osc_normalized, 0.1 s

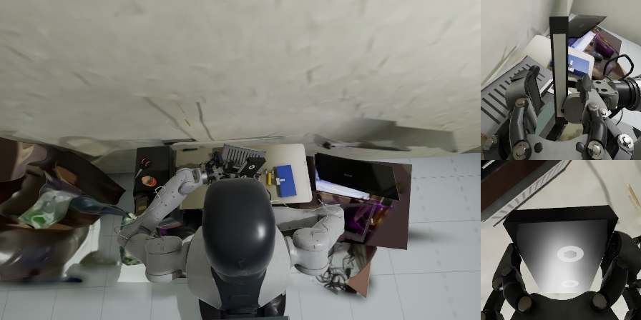R 353 -35 127, 92 29 -26, -11 83 55, 109. L 366 4 229, 25 -94 -24, -92 -31 24, 49. Camera 70 -22 1280, 31 0 -95, -5 -100 -2

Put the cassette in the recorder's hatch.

[0.000, 0.000, 0.000, 0.000, 0.000, 0.000, -0.15, 0.020, -0.054, -0.025, 0.000, 0.000, 0.000, 0.17]
